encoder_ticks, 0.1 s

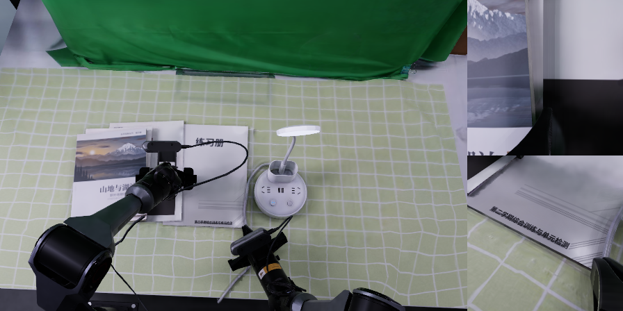R joints 72 109 -29 50 -48 -18, 234 -7 24, 74 40 -54, 52 -85 8, 0. L joints -24 106 -57 31 35 -53, 357 208 22, 33 16 -93, 12 -98 -13, 79. Camera 54 17 949, 38 2 -93, 8 -100 1
2863,3288,1722,2621,1500,1841,0,1769,3254,1404,2401,2446,1441,79

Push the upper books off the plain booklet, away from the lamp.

2863,3288,1722,2621,1500,1841,0,1812,3241,1434,2386,2481,1518,79
